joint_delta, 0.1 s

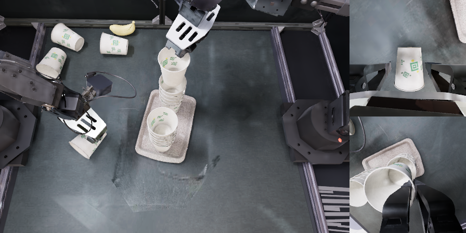R joints -16 5 -5 2 74 20, 121 -42 245, 6 27 -96, 82 -56 -11, 1. L joints -4 -8 44 7 52 -60, -8 203 69, 8 -4 -100, -59 -81 -1, 62. Camera -244 0 711, 40 -5 -92, -2 -100 5

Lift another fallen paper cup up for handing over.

R496502548508458494499 L507538518501449498501
